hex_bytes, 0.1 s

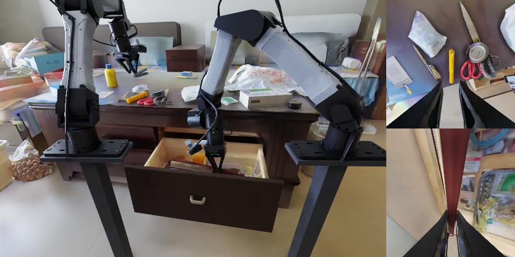R 71 431 535, 5 92 -39, 26 36 90, 16. L -275 151 878, 11 98 16, 87 -2 -49, 31. Camera 801, -1 45 89, 100 3 0

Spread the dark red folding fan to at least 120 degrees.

7FA7EC7607E1846816FFF800800800800800800B01
